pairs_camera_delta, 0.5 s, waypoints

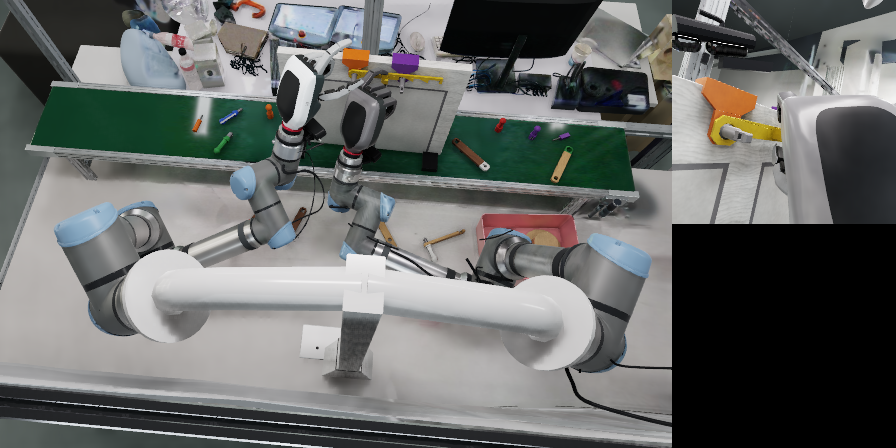R 128 -392 1296, 29 -88 38, 0 -40 -92, 30, tips -35 106 201, -34 152 202, -24 122 123, -46 121 109, -64 115 91. L 35 -368 1100, 96 -21 -21, -29 -62 -73, 91, tips 36 78 204, 29 184 204, 26 121 119, 47 120 105, 66 113 87. Camera 1623, 0 -40 -92

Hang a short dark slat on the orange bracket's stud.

R: position x=-11 y=+35 z=-14 rotation rx=+0.0 ry=+0.1 rz=+0.0 grip=+8 thumb thumb_x=+0 thumb_y=+1 thumb_z=+0 | L: position x=+0 y=+0 z=+0 rotation rx=+0.0 ry=-0.1 rz=+0.0 grip=+6 thumb thumb_x=+0 thumb_y=+1 thumb_z=+0 index index_x=+0 index_y=+0 index_z=+0
